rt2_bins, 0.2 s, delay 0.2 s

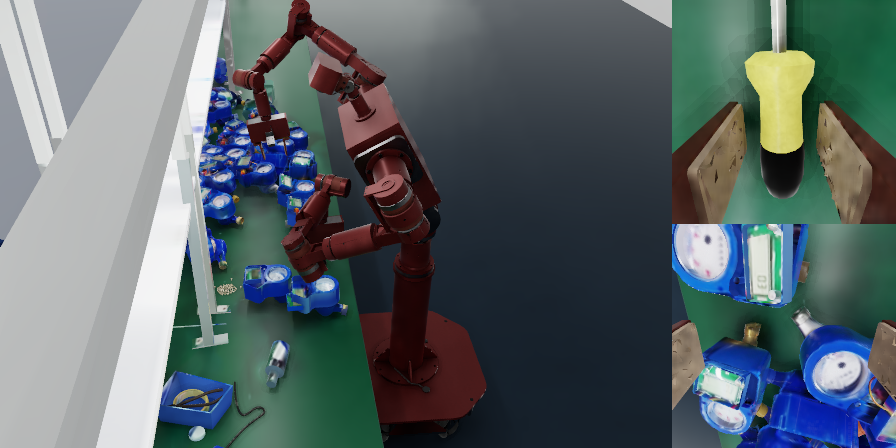R 463 -365 219, -16 -1 -99, 99 1 -16, 74. L 318 7 24, 0 0 -100, -99 -11 0, 30. Base. Head 0 65. Camera 412 1685 1301, -7 -82 -56, -100 8 0

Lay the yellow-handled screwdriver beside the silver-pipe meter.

0 128 128 128 128 128 128 0 129 128 133 128 128 129 118 128 128 128 128 128
